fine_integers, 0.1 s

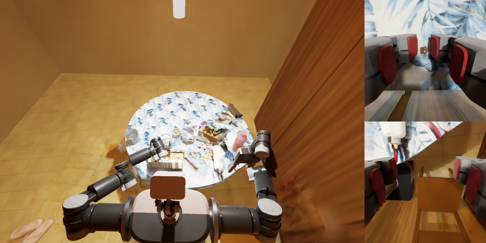R 340 -415 169, 1 3 -100, 1 -100 -3, 105. L 595 117 13, 41 -2 -91, -3 -100 1, 27. Camera -126 -46 1246, 63 1 -77, 2 -100 0
34018,-41505,16911,-31079,-87,-130,10506,59457,11659,1323,30609,-364,6547,2718

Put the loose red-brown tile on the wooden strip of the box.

34018,-41505,16911,-31079,-87,-130,10600,59417,11661,1297,30607,-360,6540,2662
